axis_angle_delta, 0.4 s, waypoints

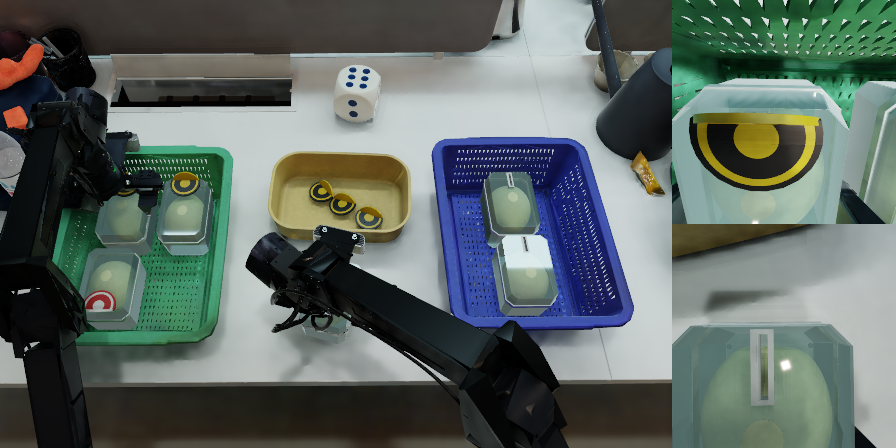R 350 20 54, 37 -13 -92, -28 -96 2, 78. L 497 371 73, 9 0 -100, 4 -100 1, 78. Camera -1 4 872, 51 1 -86, 2 -100 0

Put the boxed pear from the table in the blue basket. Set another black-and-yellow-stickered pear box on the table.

right position: 0.0 0.0 2.6; rotation: 0.08 -0.97 0.24 0.7; gripper: 6.3
left position: -0.1 0.0 2.3; rotation: 0.92 -0.29 -0.25 0.3; gripper: 6.3
